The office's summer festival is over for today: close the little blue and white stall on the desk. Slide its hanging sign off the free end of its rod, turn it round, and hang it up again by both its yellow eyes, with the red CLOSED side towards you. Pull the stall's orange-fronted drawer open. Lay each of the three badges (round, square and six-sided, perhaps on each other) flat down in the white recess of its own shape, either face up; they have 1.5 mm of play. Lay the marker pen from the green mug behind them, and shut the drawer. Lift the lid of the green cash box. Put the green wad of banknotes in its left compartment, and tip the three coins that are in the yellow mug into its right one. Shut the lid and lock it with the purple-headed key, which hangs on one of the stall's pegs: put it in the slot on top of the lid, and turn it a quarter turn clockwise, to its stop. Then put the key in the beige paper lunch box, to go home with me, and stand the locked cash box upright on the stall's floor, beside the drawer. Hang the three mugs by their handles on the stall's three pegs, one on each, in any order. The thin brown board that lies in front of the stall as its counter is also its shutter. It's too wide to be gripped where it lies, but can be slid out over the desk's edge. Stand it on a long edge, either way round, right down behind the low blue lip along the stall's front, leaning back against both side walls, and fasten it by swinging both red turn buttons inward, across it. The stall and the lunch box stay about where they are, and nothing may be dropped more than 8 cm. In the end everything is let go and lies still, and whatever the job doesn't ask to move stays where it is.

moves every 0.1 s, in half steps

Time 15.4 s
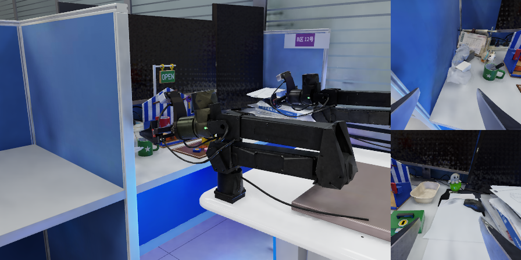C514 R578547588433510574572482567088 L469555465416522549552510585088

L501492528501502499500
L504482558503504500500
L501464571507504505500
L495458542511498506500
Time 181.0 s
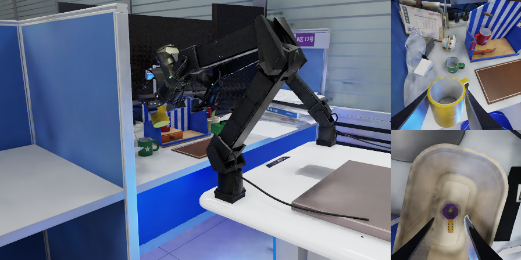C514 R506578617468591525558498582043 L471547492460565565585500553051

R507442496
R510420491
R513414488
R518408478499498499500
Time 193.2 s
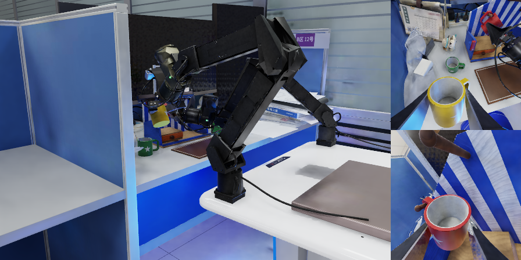C514 R470556560409491540529555578053 L471547492460565565585500553051

R500498500501500501511
R500498500503500500508
hold
hold
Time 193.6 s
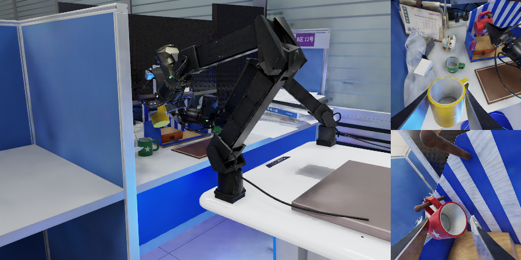C514 R470556560409490540529554579062 L471547492460565565585500553051

hold
hold
hold
hold
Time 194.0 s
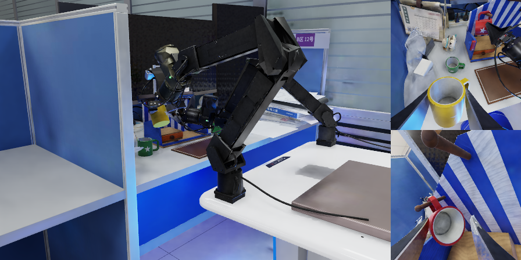C514 R470556560409490540529554579062 L471547492460565565585500553051

hold
R507502496
R513502494
R520504490
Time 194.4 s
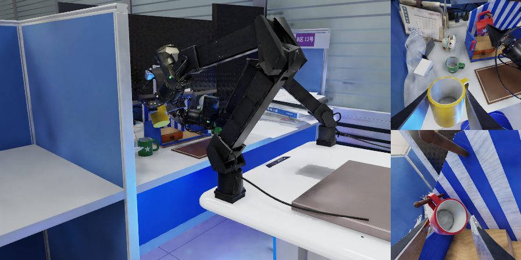C514 R471557559409491540529554579062 L471547492460565565585500553051

R525498486
R542496484499502501500
R553500482
R567504494502510493500
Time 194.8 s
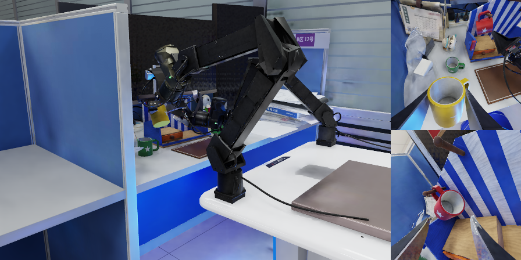C514 R479559556409492540530553579062 L471547492460565565585500553051

R575506506504518486500
R566504514504518486500
R564510515505520485500
R570516518507520481500
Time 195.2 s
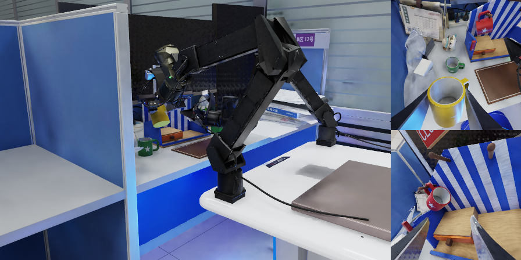C514 R492560558413499549543547577062 L471547492460565565585500553051

R566514517507520481500
R567514521505520479500
R571520523507522475500
R562520522505520479500
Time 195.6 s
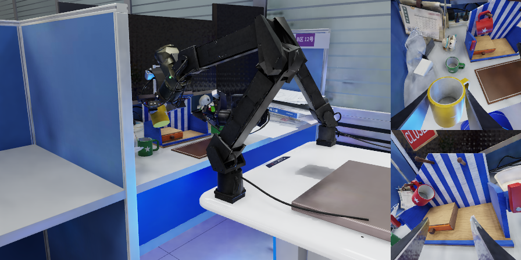C514 R502562561419506558555539573062 L471547492460565565585500553051

R562520525507520478500
R569522530507522475500
R558518526507520478500
R558522532506520476500
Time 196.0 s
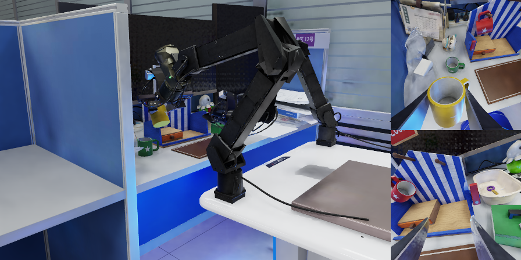C514 R514564565428514568569527567062 L471547492460565565585500553051

R563524538506522473500
R553520533507520478500
R550520536507520478500
R549518537507520478500
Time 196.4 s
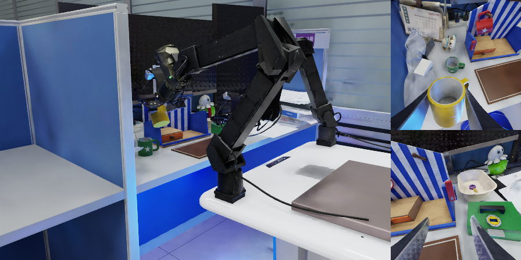C514 R522567571438520576578516560062 L471547492460565565585500553051

R550518538505520479500
R535514525505514485500
R530512519504512486500
R529510520503510489500
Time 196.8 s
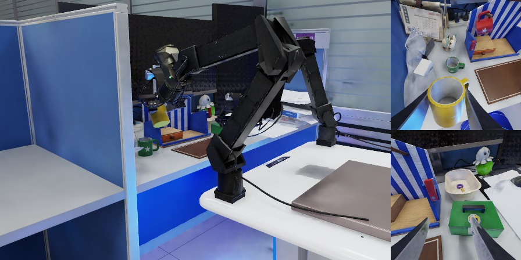C514 R527568575445522580583508555062 L471547492460565565585500553051

R530512522503512489500
R527510519503510489500
R525508516503510489500
R523508514502508490500
